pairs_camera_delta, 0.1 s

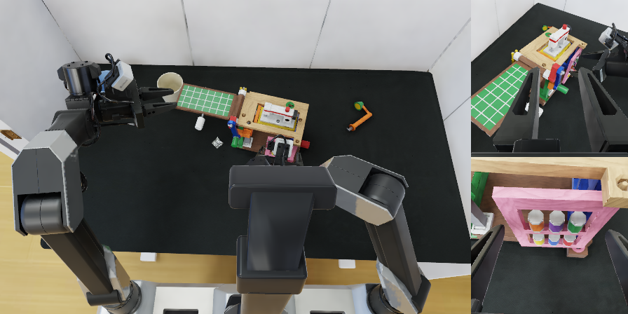R 123 -12 943, 19 -59 79, 98 19 -9, 94. L -148 -130 767, 94 -19 27, 31 79 -52, 37. Camera 968, -1 -39 -92

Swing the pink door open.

R: position x=+2 y=-4 z=+6 rotation rx=-0.1 ry=+0.3 rz=-0.1 grip=+1 | L: position x=+0 y=+0 z=+0 grip=+1
